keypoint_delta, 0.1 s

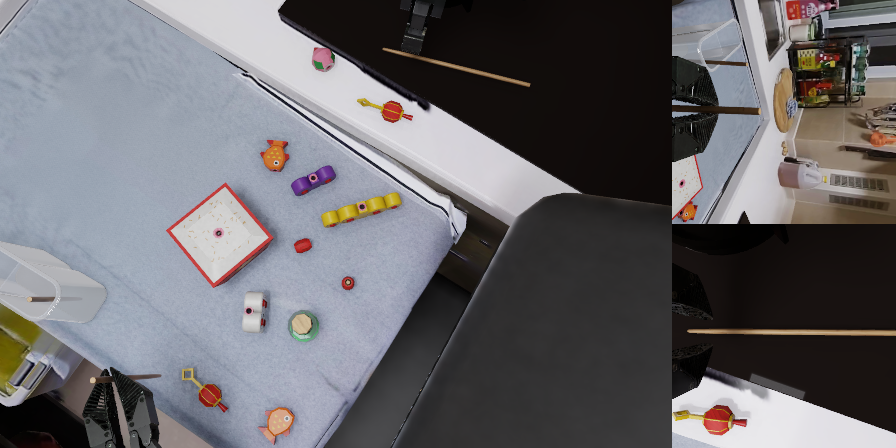R 118 802 474, 0 100 1, -27 0 -96, 23. L -245 667 -20, -36 18 91, 93 1 37, 5. Camera 926, 0 97 22, 100 0 0

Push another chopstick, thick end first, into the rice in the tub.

R500503500498499492502499509 L501501500495500499505500503
